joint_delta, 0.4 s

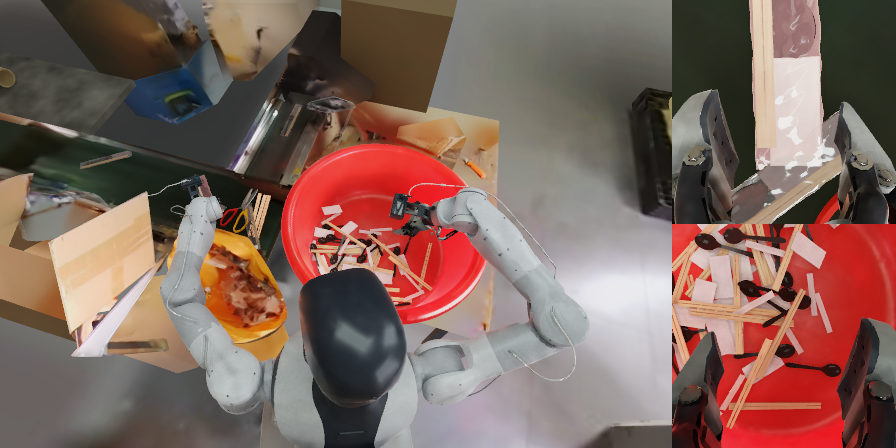R joints 69 -33 -55 -103 21 -41 46, 437 -201 316, 34 60 -72, 93 -33 17, 75. L joints 11 -51 4 -43 -10 23 -35, 686 483 93, 62 27 -74, 39 -92 -1, 64. Camera -103 20 1257, 50 -3 -87, -6 -100 0

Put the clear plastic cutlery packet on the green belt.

R500500500500500500500501 L416561484395540552411501
